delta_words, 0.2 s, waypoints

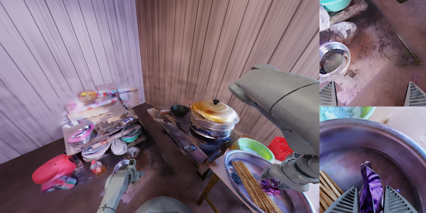R 607 606 223, 23 95 20, 64 1 -76, 44. L -200 859 376, 0 88 48, 100 0 0, 119. Base. Camera 674, 0 50 87, 100 1 0

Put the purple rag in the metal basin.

R down 1 tipaway 0 open 40 L right 0 open 1 B500500500
